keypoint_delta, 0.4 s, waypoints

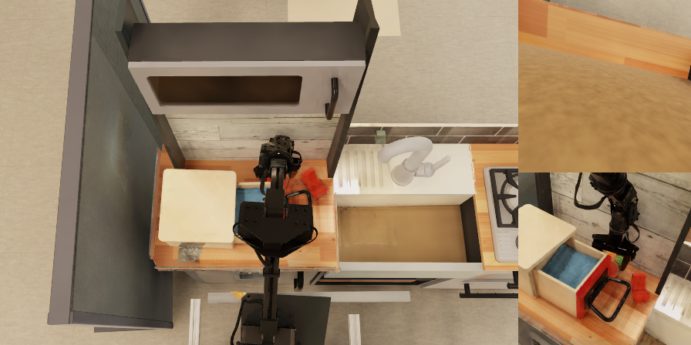R 19 1017 330, -3 100 -1, 98 3 21, 51. Camera 1062, -2 95 31, 100 2 0

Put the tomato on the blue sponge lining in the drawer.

R502524500497499495497500495
